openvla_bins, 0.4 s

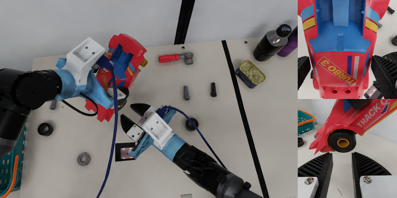R -54 42 591, -71 -47 52, 66 -71 25, 28. L -105 -50 544, 40 -14 90, 76 61 -24, 93. Camera 723, -1 -33 -94

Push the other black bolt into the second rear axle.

128 128 128 128 128 128 73 126 127 128 128 127 128 144
